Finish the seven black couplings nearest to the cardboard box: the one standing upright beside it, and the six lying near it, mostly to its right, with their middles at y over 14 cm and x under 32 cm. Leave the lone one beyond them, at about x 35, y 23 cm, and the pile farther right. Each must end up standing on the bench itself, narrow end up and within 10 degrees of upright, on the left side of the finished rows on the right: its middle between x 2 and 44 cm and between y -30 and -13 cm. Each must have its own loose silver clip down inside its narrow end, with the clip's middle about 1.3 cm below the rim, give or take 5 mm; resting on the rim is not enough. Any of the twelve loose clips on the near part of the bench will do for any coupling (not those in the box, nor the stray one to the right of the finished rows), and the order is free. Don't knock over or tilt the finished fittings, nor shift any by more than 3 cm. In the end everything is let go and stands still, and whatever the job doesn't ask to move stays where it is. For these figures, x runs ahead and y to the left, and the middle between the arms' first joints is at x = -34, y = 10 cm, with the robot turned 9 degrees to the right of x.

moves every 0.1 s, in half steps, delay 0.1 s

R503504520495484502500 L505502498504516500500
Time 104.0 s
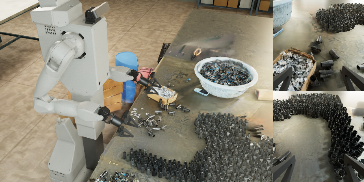C535 R505795573588538471468501405089e356783629 L547796683587538467465499406089e397784734

R505506543492470505500 L510500495511530498500
R507508550486462508500 L515502499517536496500
R503510548486462510500 L522498504517536494500
R504510551486462510500 L520498499517536496500
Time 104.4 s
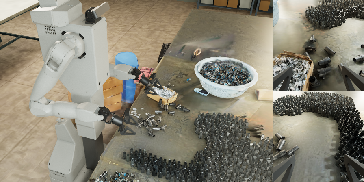C535 R506795580591540486487494401090e353782619 L548798682579541453447505415089e404783746

R506510547486464510500 L518498498516536497500
R506510547486464510500 L520496499517536496500
R506506545484462509500 L519496496517536496500
R506506545484462509500 L520500499519536496500
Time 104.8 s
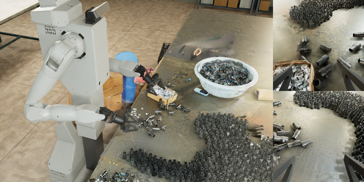C535 R507798590589545505513485402090e351780603 L550799681565546440428513432089e418781763

R507506543483464511500 L517498496519536496500
R508508541483466511500 L519498496519536496500
R507504543483464511500 L520496497520536497500
R508506541483464511500 L520496497520536497500
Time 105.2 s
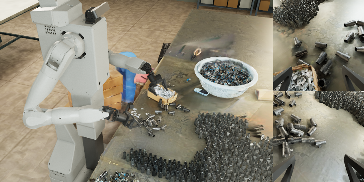C535 R508800600582553522539477411090e355778586 L552801680548554431413519454089e434776776

R509504540481466510500 L522494498521534495500
R511504538481466510500 L522496498521534495500
R509504538481466510500 L520498497520534497500
R512502537479468509500 L524494498520534497500
